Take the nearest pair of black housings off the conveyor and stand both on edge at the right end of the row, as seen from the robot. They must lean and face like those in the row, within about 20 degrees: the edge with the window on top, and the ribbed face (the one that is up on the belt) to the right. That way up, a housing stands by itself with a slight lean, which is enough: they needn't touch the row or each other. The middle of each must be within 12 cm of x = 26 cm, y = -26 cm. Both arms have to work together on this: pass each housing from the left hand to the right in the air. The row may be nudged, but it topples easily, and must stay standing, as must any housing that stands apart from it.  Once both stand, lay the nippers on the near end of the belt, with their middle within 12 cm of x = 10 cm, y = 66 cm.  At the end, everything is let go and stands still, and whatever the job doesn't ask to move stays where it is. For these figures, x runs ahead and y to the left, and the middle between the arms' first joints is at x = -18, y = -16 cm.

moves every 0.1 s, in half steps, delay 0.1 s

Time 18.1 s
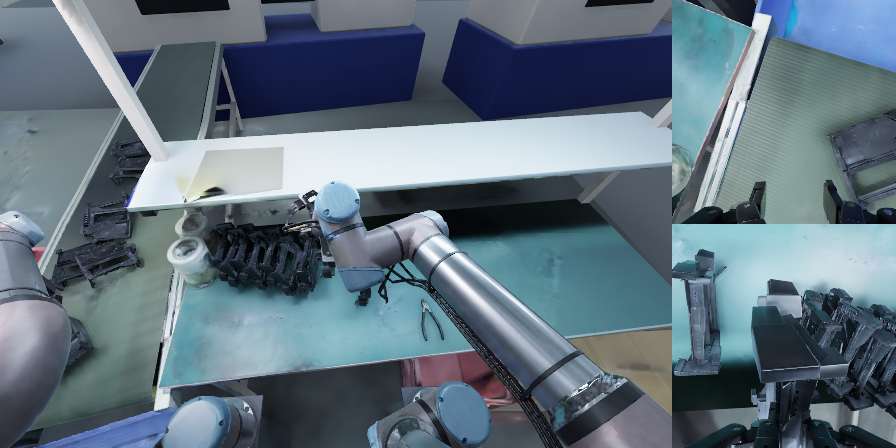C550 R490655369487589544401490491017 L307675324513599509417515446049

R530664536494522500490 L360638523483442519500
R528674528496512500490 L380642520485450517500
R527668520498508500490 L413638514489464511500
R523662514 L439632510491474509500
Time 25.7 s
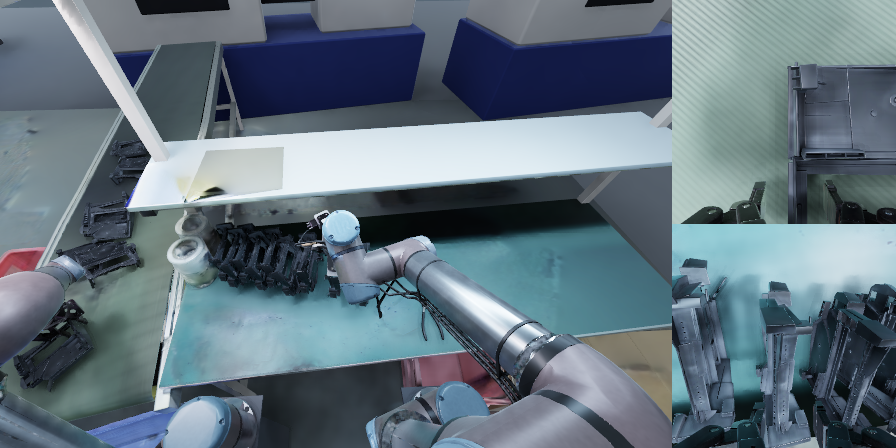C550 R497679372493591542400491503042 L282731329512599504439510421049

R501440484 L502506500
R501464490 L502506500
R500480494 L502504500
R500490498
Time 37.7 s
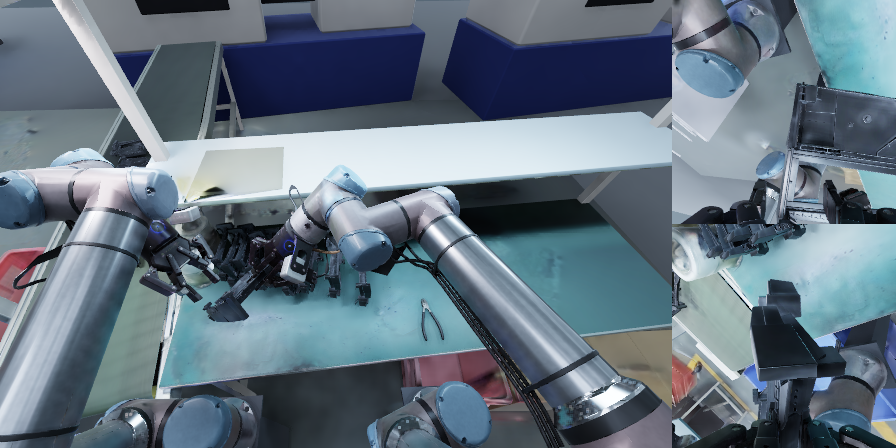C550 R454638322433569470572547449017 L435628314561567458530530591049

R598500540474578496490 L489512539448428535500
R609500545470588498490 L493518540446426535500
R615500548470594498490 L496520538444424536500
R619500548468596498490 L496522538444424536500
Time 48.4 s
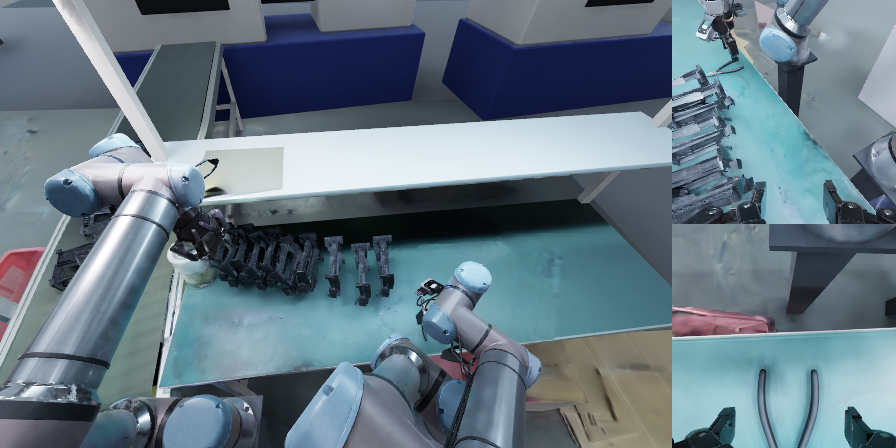C550 R579720328500600500400500495087 L430643344551582473454500411049

R500564498
R500554498
R500542500
R500530500
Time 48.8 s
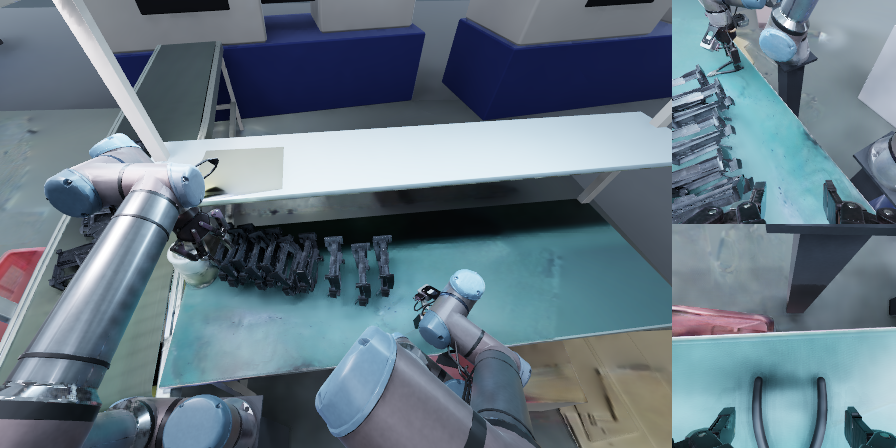C550 R579729327500600500400500495087 L430643344551582473454500411049

R500520500
R500512500
R500506500
hold
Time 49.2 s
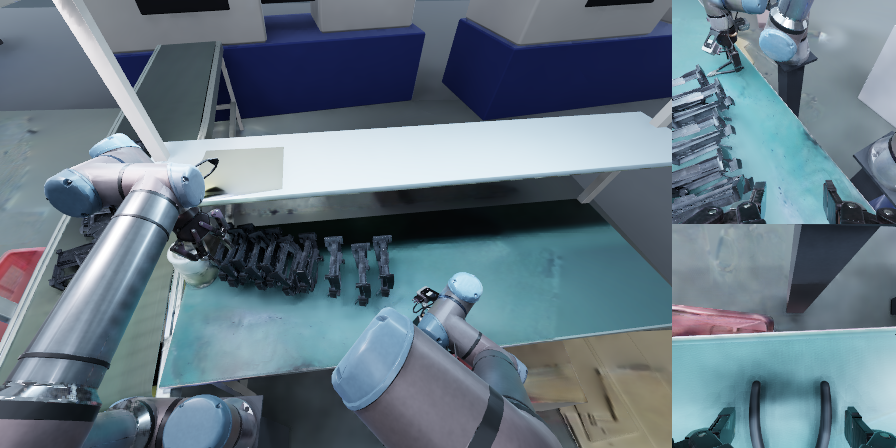C550 R579732327500600500400500495087 L430643344551582473454500411049

hold
hold
hold
R500498500500500500460
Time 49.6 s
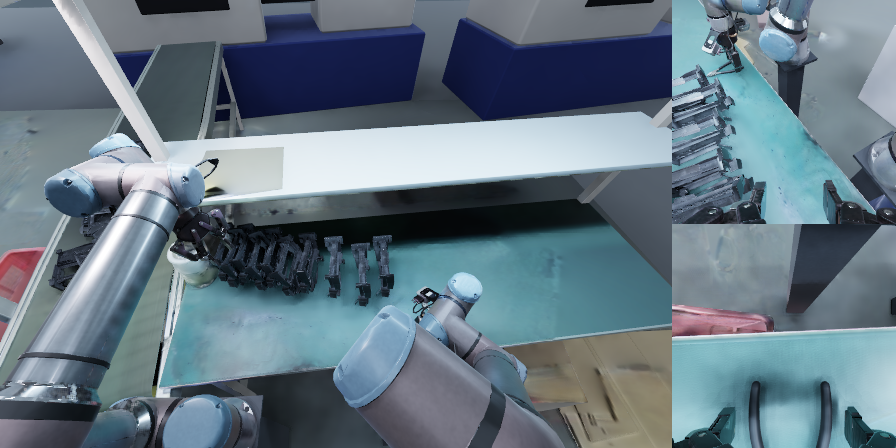C550 R579732327500600500400500495087 L430643344551582473454500411049

R500498500500500500460
R500498500500500500460
hold
R502498500500500500460
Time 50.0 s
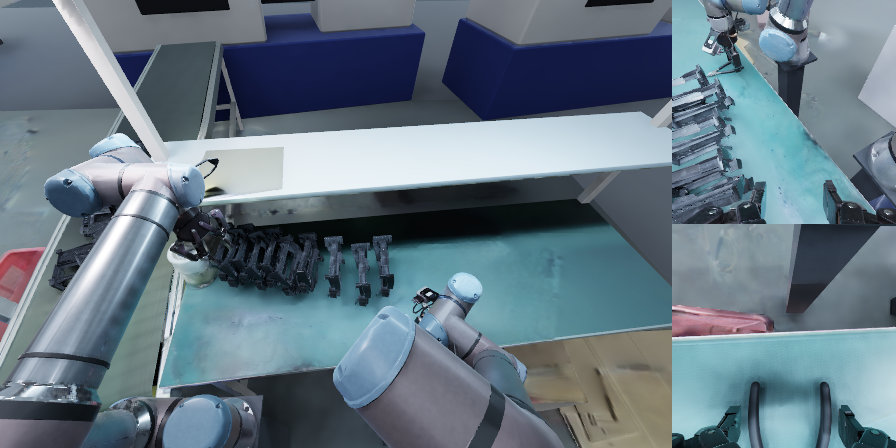C550 R579732327500600500400500495072 L430643344551582473454500411049

R502498502500500500460
R502500502500500500460
R502500502500500500460
R500494498500500500460
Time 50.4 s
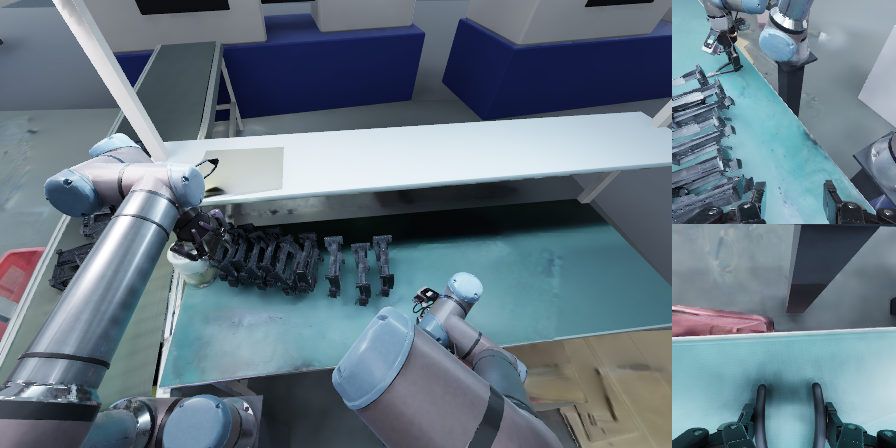C550 R579732327500600500400500495057 L430643344551582473454500411049

R500490494
R501468488
R501448482
R501410478500496500490
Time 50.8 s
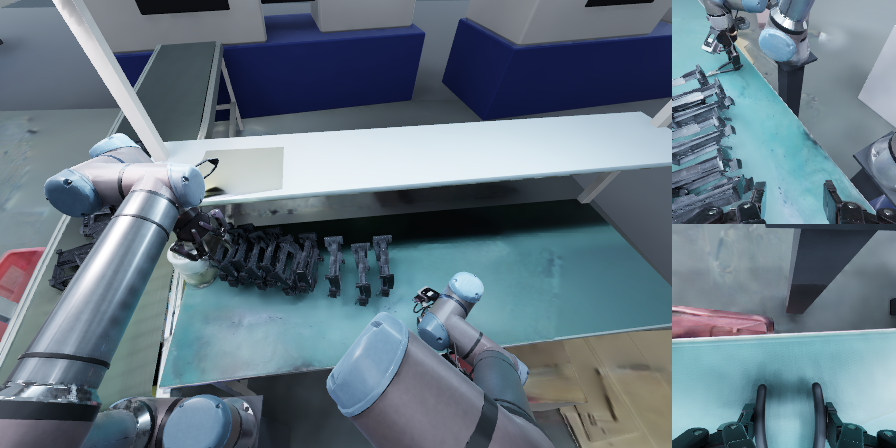C550 R579730327500600500400500495057 L430643344551582473454500411049

R500380476
R499344478500492500490
R497318480500488500490
R491304483500486500490
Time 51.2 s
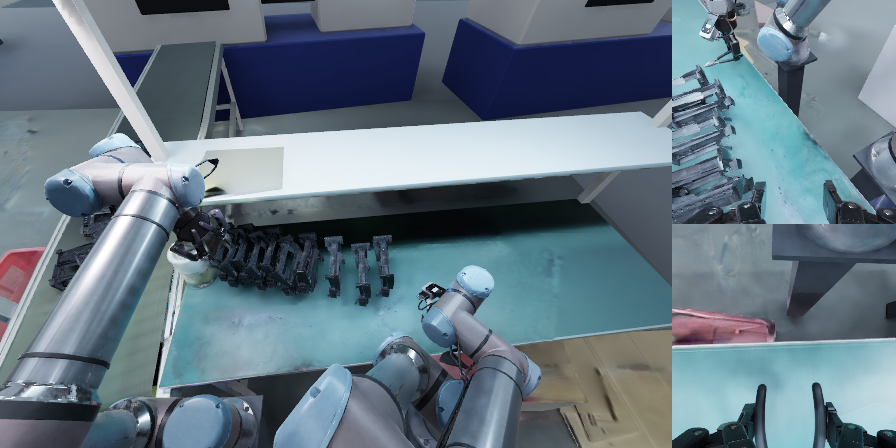C550 R580717325500600500400500493057 L430643344551582473454500411049

R483298485500482500490
R461312487500478500490
R438326492500474500490
R402358498500466500490
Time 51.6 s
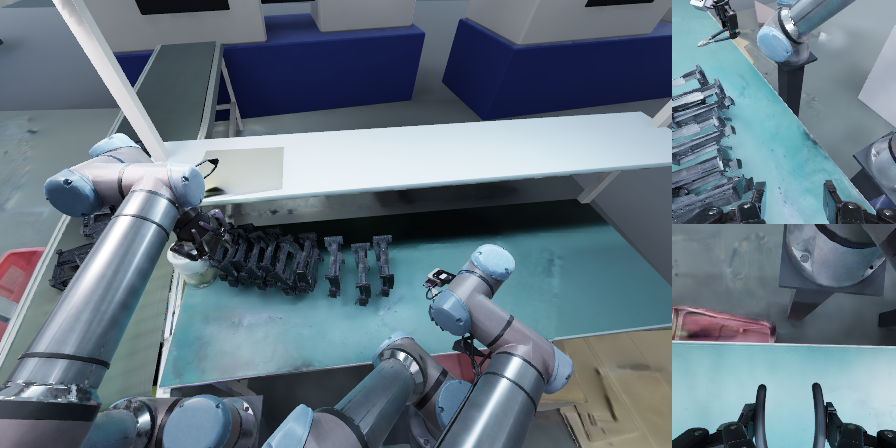C550 R578693323500600500401500486057 L430643344551582473454500411049

R374384502500460500490
R341414508500452500490
R317434510500448500490
R299452513500444500490 L510502501
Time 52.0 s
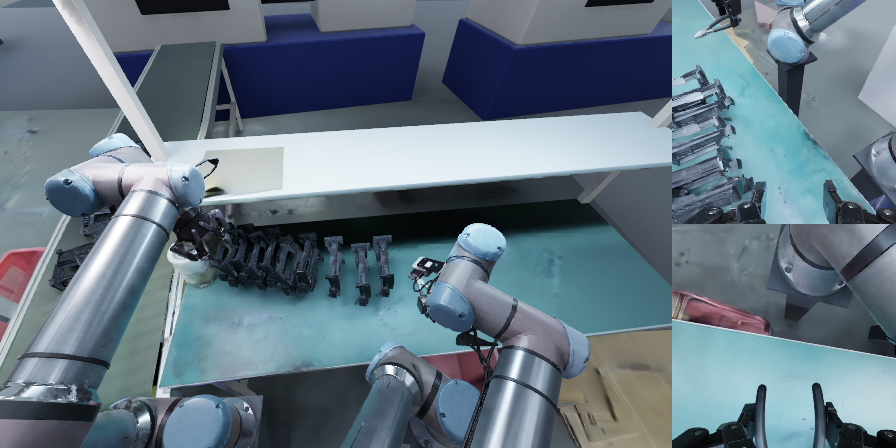C550 R564678324500600500404500471057 L430643344551582473454500411049

R287462512500442500490 L522506501
R281468514500440500490 L556514502
R277470513500438500490 L584522503
R275472513500438500490 L608528505
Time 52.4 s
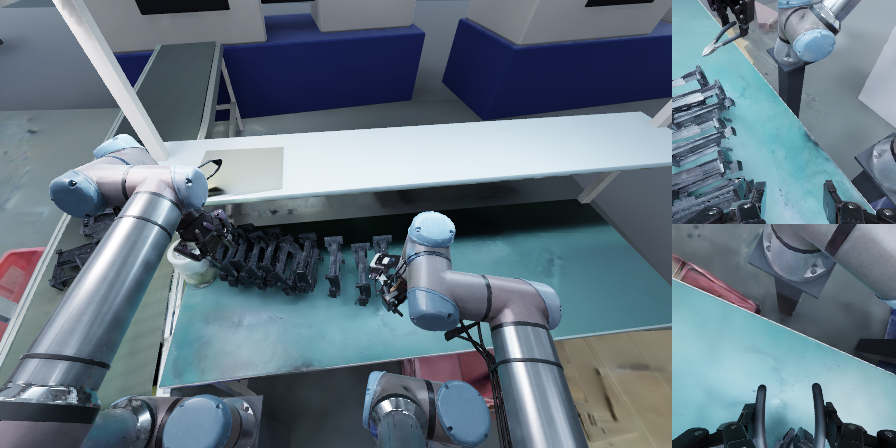C550 R540673326500600500414500449057 L433644344551582473454499411049

R273472513500438500490 L624534504
R273472513500440500490 L610530503502500500500
R271474513500440500490 L592524502
R285476512502444500490 L562516500
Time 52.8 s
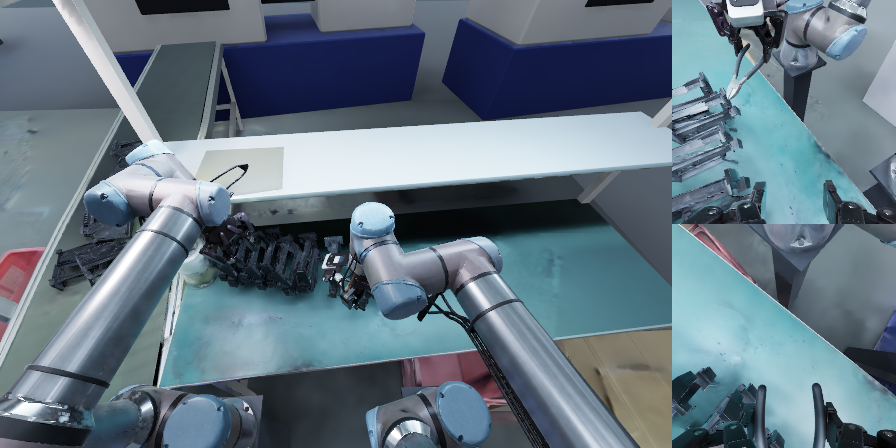C550 R513669328500600500430500428057 L446648345551582473454500411049

R299478511502446500490 L538510500
R339482508500456500490 L520504499
R375486506500466500490 L510502501
R418492503500478500490 L506500500
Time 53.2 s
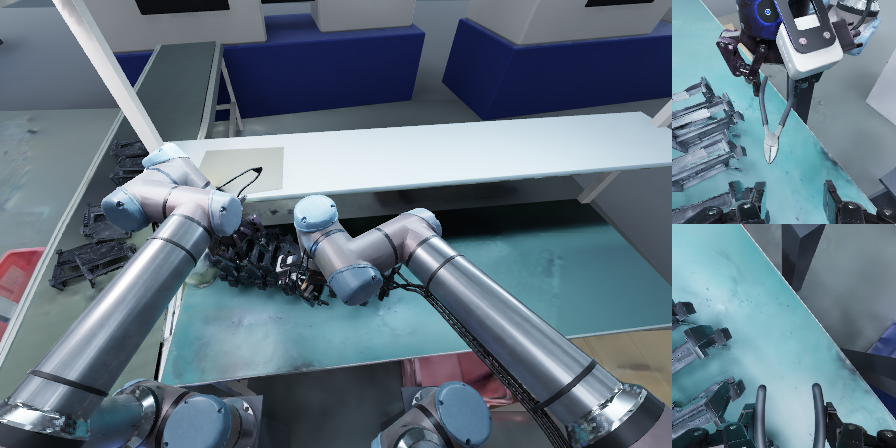C550 R489666330500600500448500415057 L452649345551582474454500411049

R452496501500486500490
R474498500500494500490
R488500499
R494500500
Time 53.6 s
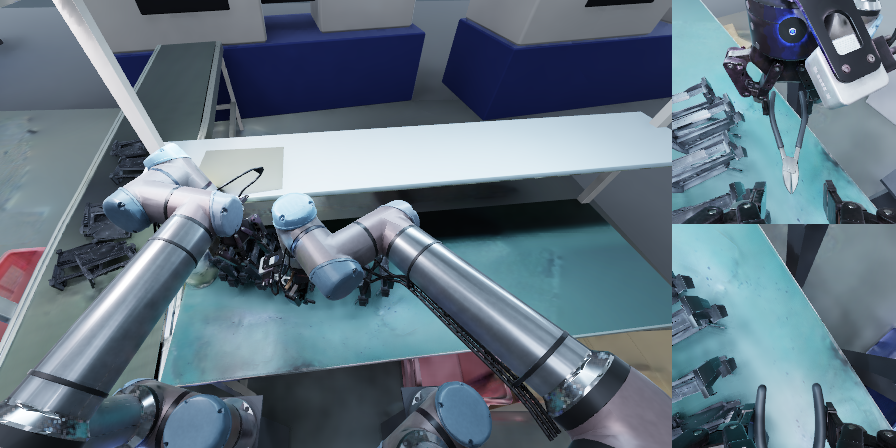C550 R482665330500600500454500411057 L452649345551582474454500411049

hold
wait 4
L502506498
L506512496500498498500
L515530491500496498500
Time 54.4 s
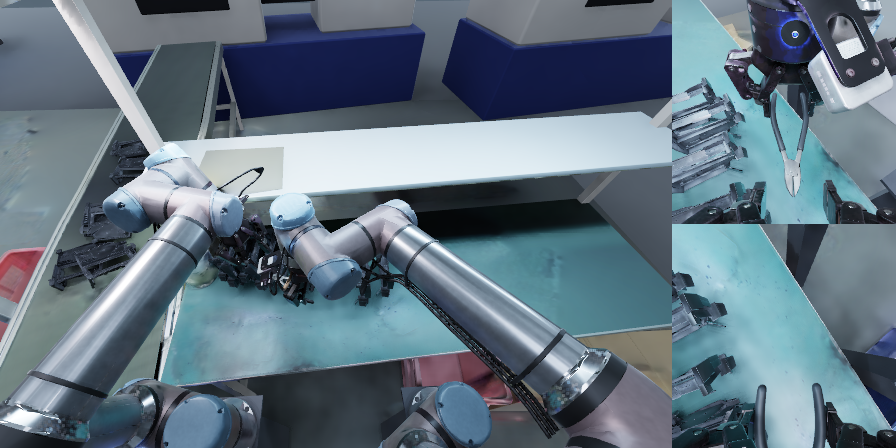C550 R481665330500600500454500411057 L453649345551582474454500411049

L525544488502494496500
L533556482502494496500
L537564480502494494500
L539562481502496496500
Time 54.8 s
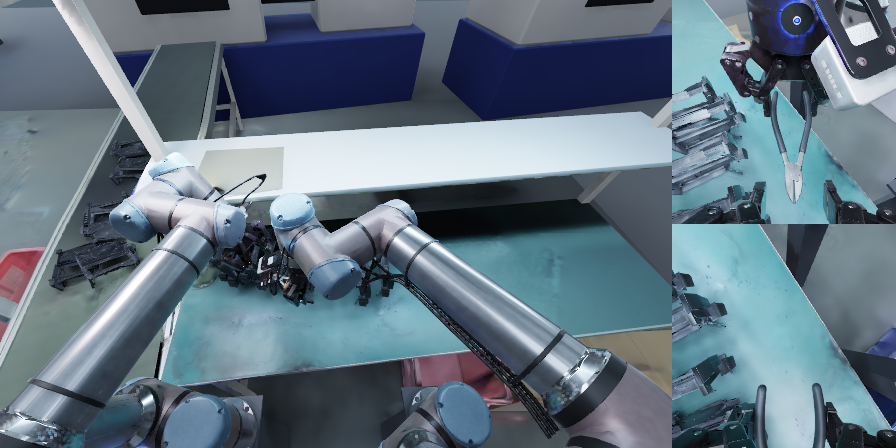C550 R481665330500600500454500411057 L455654344552581475456501410049

L537560480
L535552484
L531546486
L525536490
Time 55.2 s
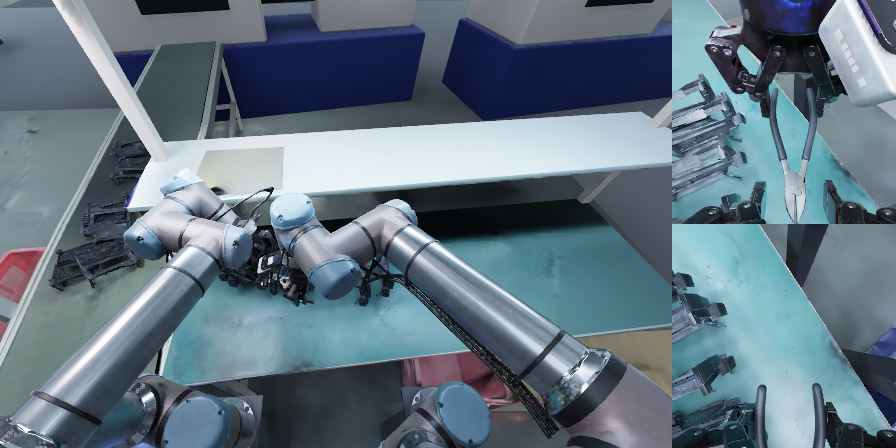C550 R481665330500600500454500411057 L459661341554581477457502410049

L519528491
L512518495
L508510497
L504504498
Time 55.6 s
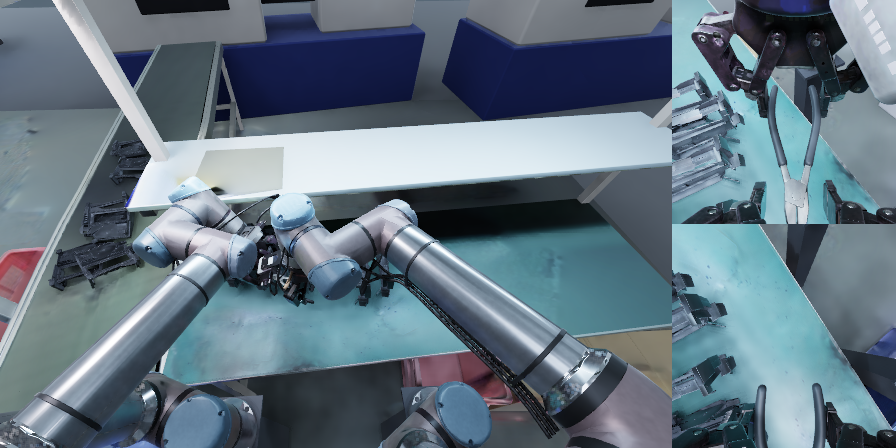C550 R481665330500600500454500411057 L462665340554581477457503410049

hold
hold
L500500500500500500460
L498498500500500500460
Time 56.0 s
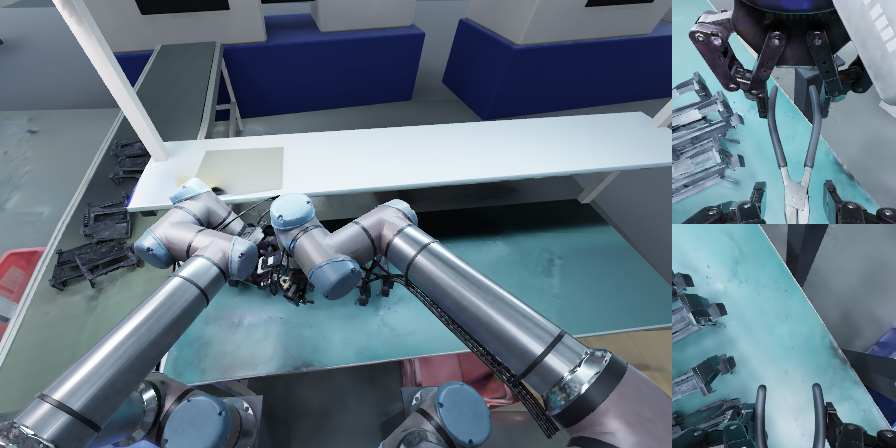C550 R481665330500600500454500411057 L462665340554581477457503410049

L498498500500500500460
hold
L498500500500500500460
L498500502500500500474
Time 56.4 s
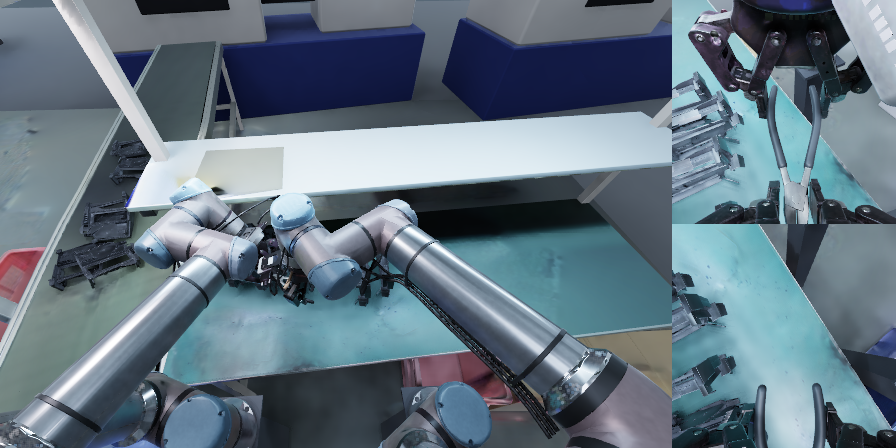C550 R481665330500600500454500411057 L462665340554581477457502410024

L500498502500500500480
L500498502500500500480
L500500502500500500480
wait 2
R500500500500500500530
R500500500500500500530
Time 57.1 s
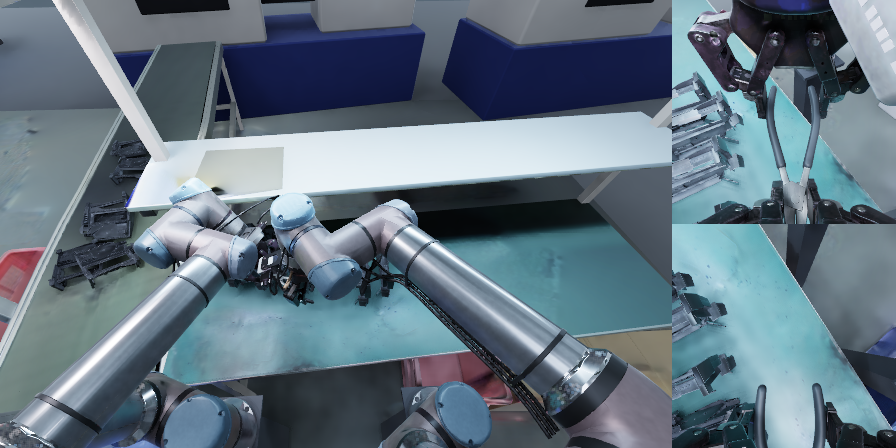C550 R481665330500600500454500411057 L462665340554581476457502410021

R500500500500500500530
R500500500500500500530
R504496498500500500529 L492500505
R508490497500500500515 L483498511
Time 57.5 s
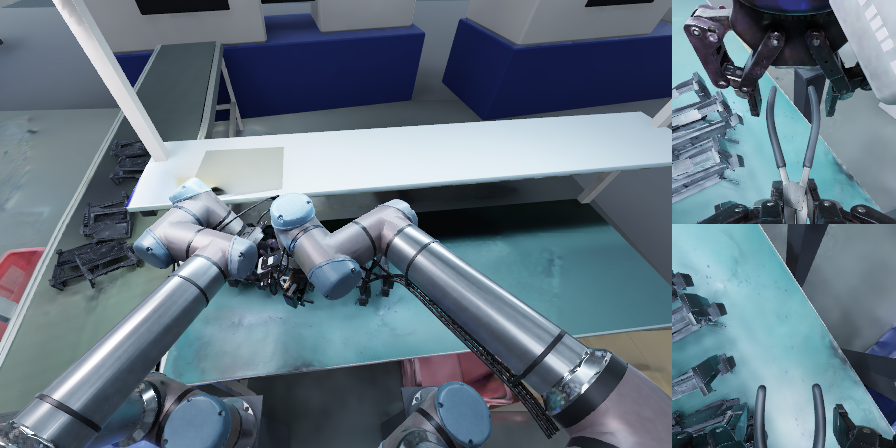C550 R481665330500600500454500411079 L462665340554581477457502410021

R523476489 L455496519
R535462484 L428496525
R545450481 L390492525500498502490
R550442477 L360490523
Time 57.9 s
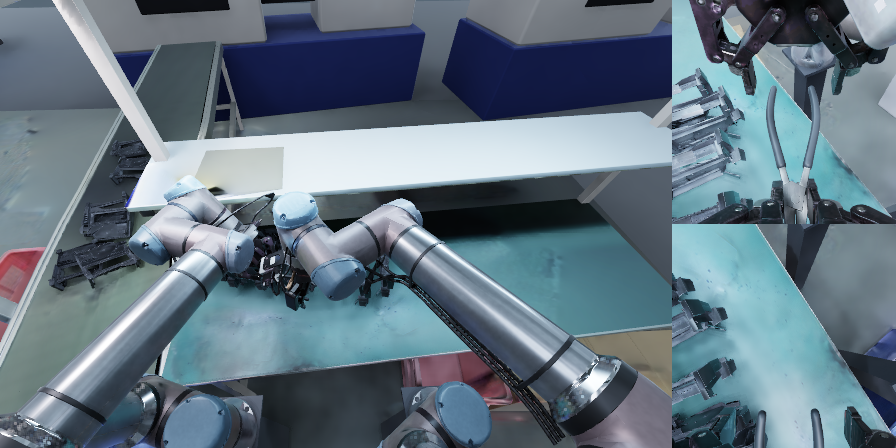C550 R484663329500600500454500411087 L457665342554581477457503410021

R545448481 L331488509500496502490
R537456484 L312486496500494504490
R525470490 L297486483500494504490
R514482493 L289484472500494506490
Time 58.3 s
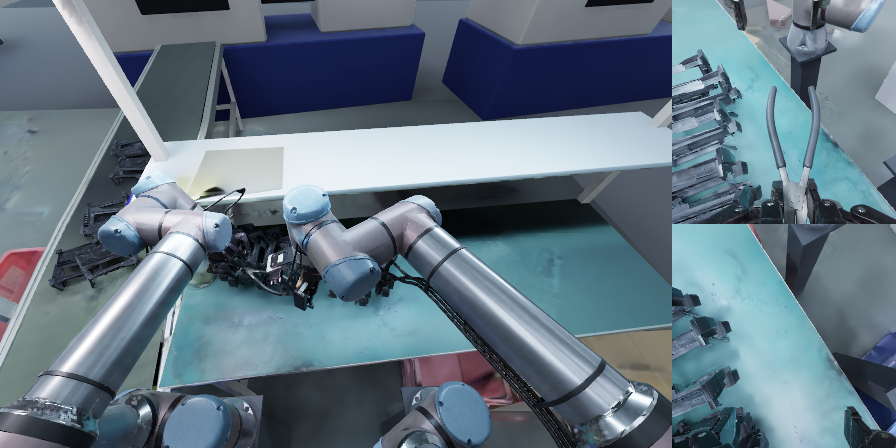C550 R489657327500600500454500411087 L438663344553582478459502409021

R508490497 L286484468502494506490
R504494500 L284486464502494506490
R502496500 L284490464502492506490
L284494462500492506490
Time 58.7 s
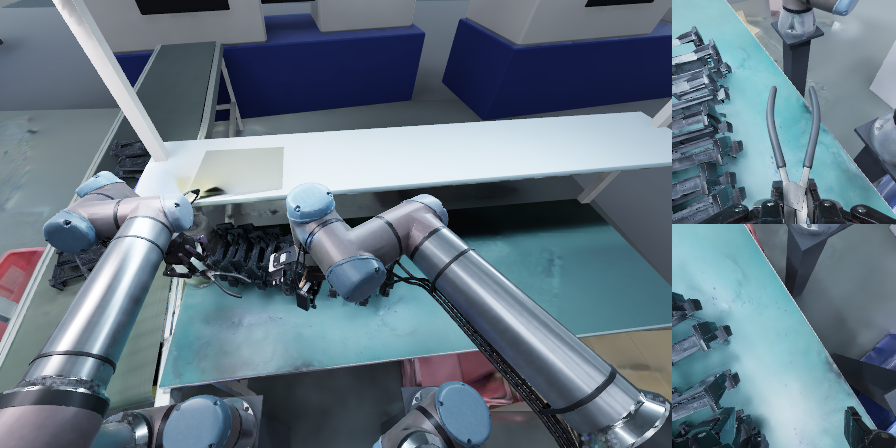C550 R490655326500600500454500411087 L413661341552583480461502408021

L286504464500492506490
L288512464500494504490
L290524464500494504490
L292534466500494504490
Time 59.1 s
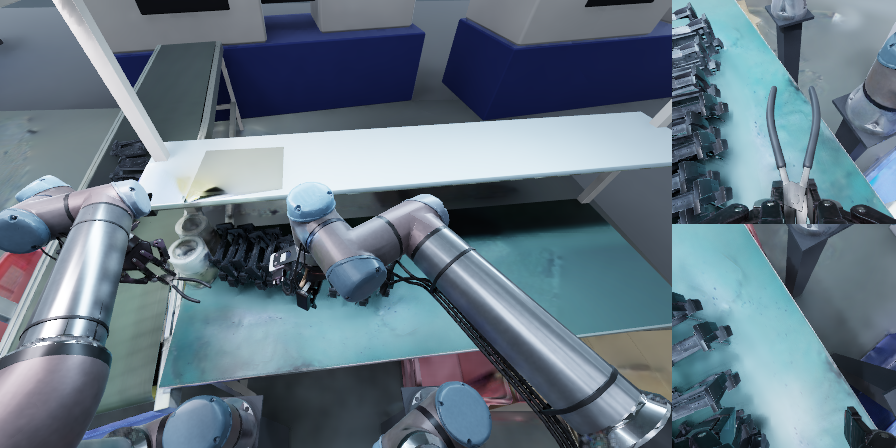C550 R490655326500600500454500411087 L387661337551584482464501407021

L292546466500494504490
L294558466500496504490
L296570469500496504490
L298578469500496504490
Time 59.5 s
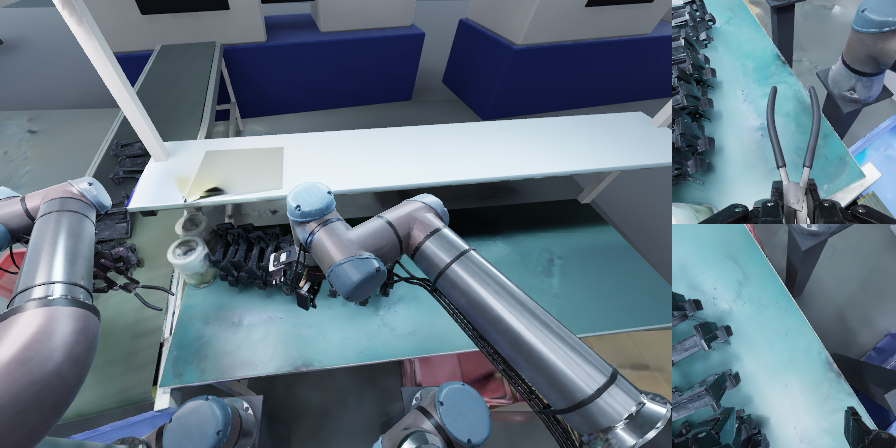C550 R490655326500600500454500411087 L362666333550585483466501406021

L299588471502496504490
L301594471502496504490
L301598471502496504490
L301600471500496504490
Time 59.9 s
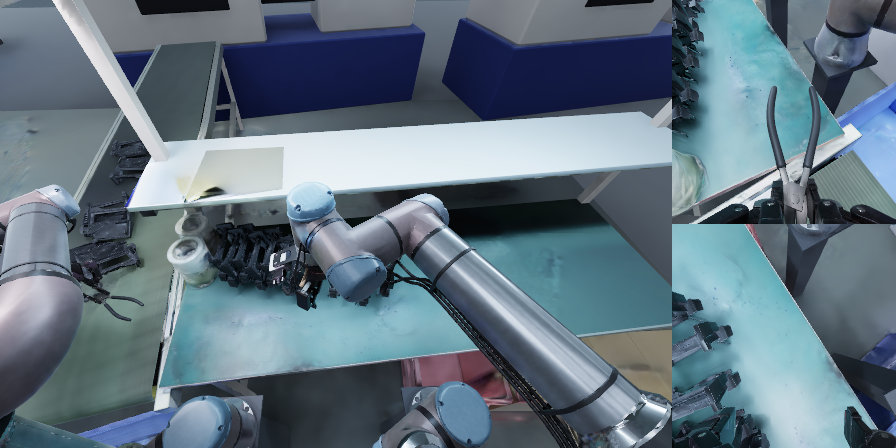C550 R490655326500600500454500411087 L337676330548586484468501405021

L305604471
L309608474500496504490
L323616476
L333624477
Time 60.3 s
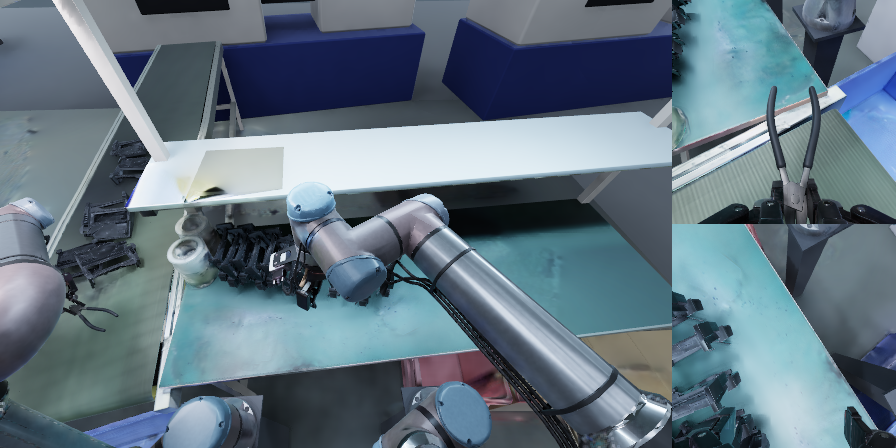C550 R490655326500600500454500411087 L314688327547587485469500405021

L355638481500496502490
L371648484
L393658487
L408664492
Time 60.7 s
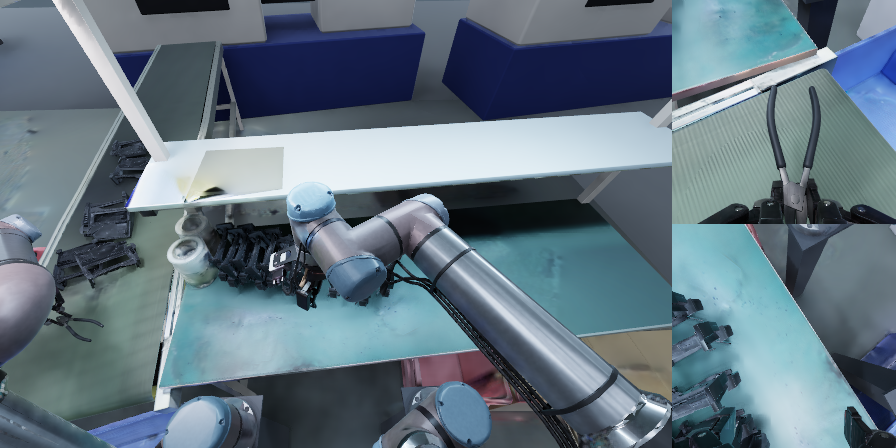C550 R490655326500600500454500411087 L296704324547587486470500404021

L428656493
L444646496
L460624497
L474606498
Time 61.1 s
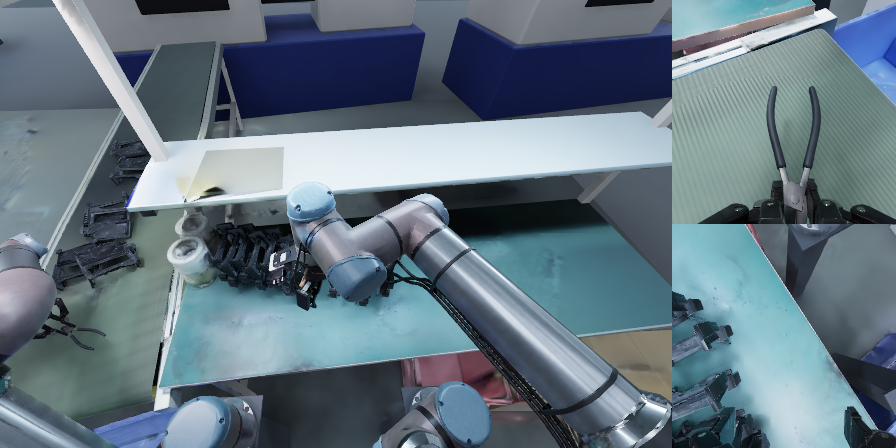C550 R490655326500600500454500411087 L286722323547587486471500404021

L484584499
L492568499
L496550500
L498536500
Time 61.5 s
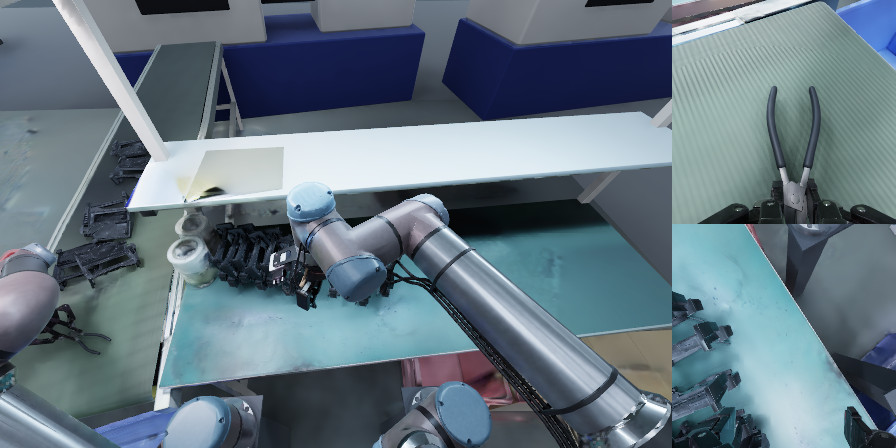C550 R490655326500600500454500411087 L283733323547587486471500404021

L500526498
L502516498
L502510498
L502508498
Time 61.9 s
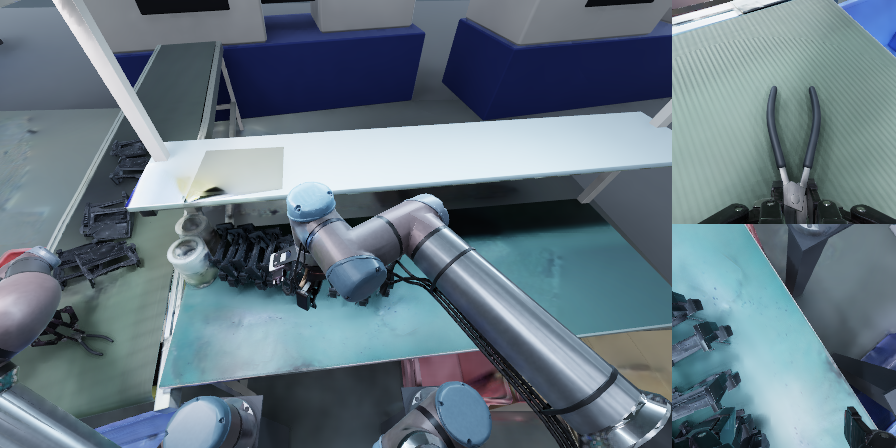C550 R490655326500600500454500411087 L283736323547587486471500404021

L502506498
L502506498
L502504500
hold
hold
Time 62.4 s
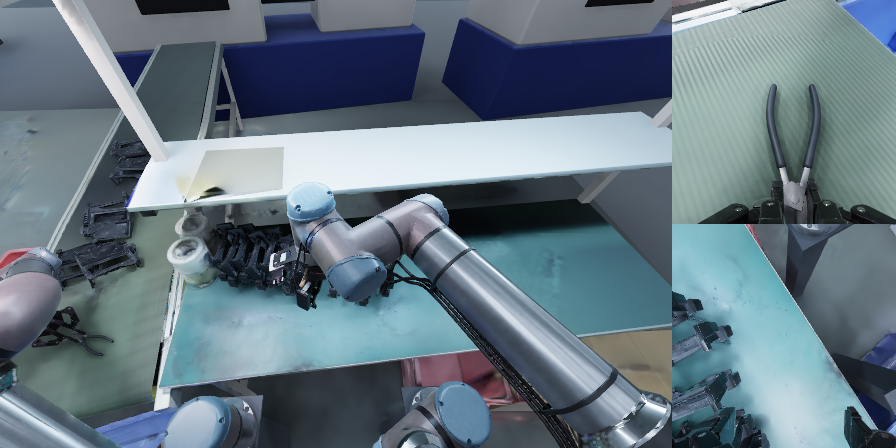C550 R490655326500600500454500411087 L283737323547587486471500404021

hold
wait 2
L500498500500500500540
L500496502500500500540
L500496502502500500540
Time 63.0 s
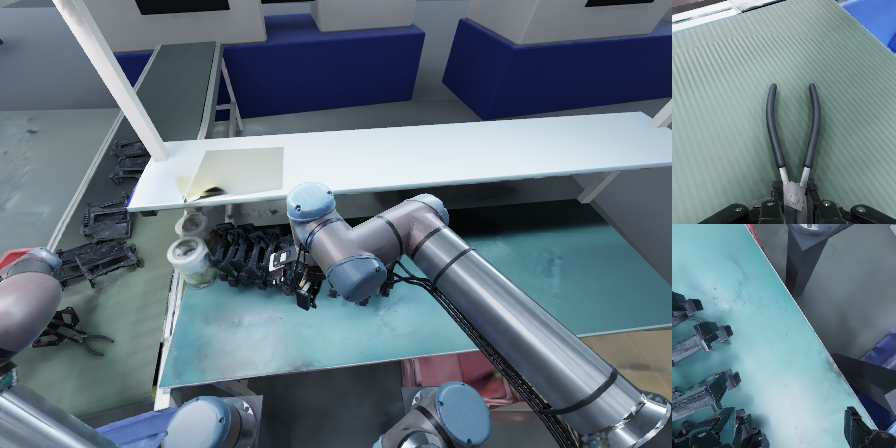C550 R490655326500600500454500411087 L283737323547587486471500404021

L498498502502500502540
L498490502502500502537
L498484500502500502522
L502460498500500500508
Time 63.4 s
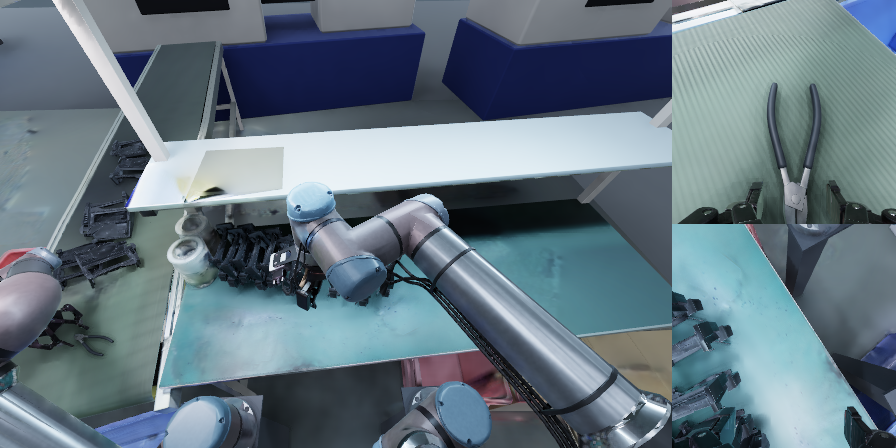C550 R490655326500600500454500411087 L283736323547587486471500404058

L502440498
L508404497
L508372497
L512354495
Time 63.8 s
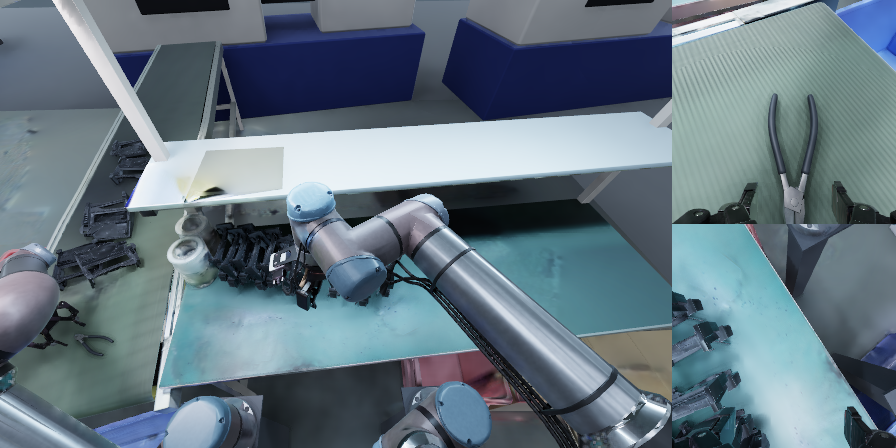C550 R490655326500600500454500411087 L284730323547587486471500404062

L514344493
L514366493
L512390493
L508426495
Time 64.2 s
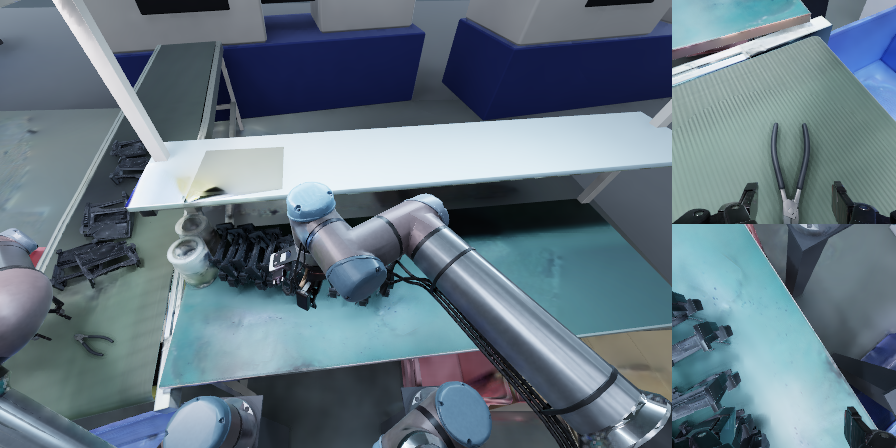C550 R490655326500600500454500411087 L285713323547587486471500404062

L506454496
L502474498
L502486500
L500492500
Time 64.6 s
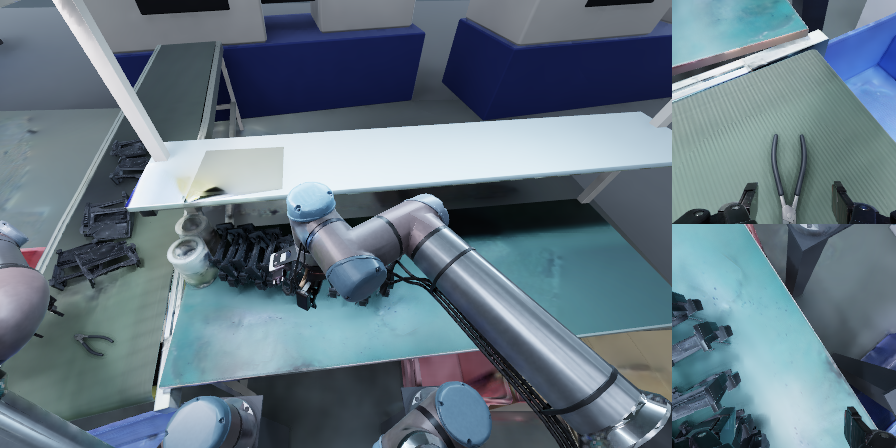C550 R490655326500600500454500411087 L286706322547587486471500404062

L500496500
hold
hold
hold
